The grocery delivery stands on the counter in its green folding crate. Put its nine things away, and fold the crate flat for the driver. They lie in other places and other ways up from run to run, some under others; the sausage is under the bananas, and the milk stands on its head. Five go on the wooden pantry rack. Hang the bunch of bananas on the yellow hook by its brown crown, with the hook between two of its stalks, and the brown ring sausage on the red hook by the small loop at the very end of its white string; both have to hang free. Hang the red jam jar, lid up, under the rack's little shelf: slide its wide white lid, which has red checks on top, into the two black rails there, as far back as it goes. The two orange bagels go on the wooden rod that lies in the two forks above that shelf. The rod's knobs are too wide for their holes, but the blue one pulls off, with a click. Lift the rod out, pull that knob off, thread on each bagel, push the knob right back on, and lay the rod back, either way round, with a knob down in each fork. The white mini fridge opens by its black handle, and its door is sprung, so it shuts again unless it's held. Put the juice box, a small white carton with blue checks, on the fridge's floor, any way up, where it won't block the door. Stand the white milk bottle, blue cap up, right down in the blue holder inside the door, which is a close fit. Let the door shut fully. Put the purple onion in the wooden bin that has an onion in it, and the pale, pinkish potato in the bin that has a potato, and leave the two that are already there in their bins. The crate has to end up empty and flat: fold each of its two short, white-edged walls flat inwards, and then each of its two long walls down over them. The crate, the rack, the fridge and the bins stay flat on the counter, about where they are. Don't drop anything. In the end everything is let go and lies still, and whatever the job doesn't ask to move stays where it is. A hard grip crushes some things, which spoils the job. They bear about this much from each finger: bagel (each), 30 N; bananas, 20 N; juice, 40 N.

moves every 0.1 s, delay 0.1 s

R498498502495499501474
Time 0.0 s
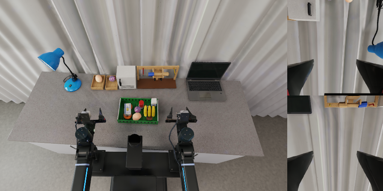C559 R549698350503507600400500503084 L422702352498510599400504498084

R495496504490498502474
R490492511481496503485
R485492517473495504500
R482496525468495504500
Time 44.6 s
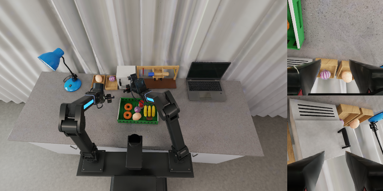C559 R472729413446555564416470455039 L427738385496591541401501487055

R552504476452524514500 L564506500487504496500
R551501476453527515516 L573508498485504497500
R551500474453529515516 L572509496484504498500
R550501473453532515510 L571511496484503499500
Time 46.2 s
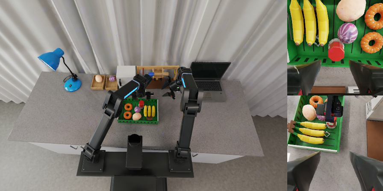C559 R530726392438578500494495600055 L493746388501600501400501501055

R499501494496500500500 L498502498
R499500495497500500500
R500501497
R500502498
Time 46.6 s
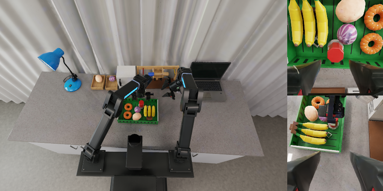C559 R530726391438578498494497600055 L493747388501600500400501501055

R500502499
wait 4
L501505501
L501510501500501501500
L500521501
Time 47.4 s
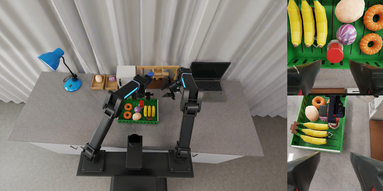C559 R530727391438578497494498600055 L493748388500600500400500501055

L500528502
L501525502
L501520503
L501512503
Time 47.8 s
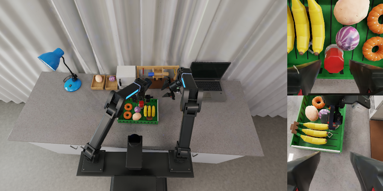C559 R530727391438578497494498600055 L493757387499600499400499501055

L501508503
L501504502
L500502502
L500500502501501499460
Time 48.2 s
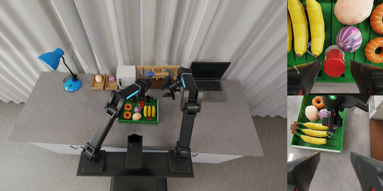C559 R530727391438578497494498600055 L493759387499600499400499501055

L500501502501501500460
L500500502500501500460
L500499502501501500462
L500499501500500500462
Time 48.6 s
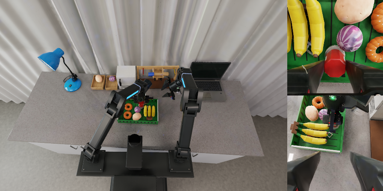C559 R530727391438578497494498600055 L493759388499600500400499502038

L500499500500500500462
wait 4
L500495501
L501489501
L502472502
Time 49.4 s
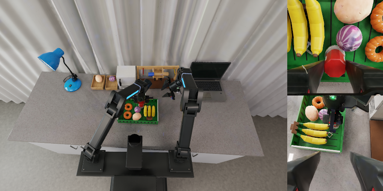C559 R530727391438578497494498600055 L493759388499600500400499502038

L502456502
R494497500 L501450501499498491490
R487495500 L500454500498496484490
R473491501 L500467501497494471490
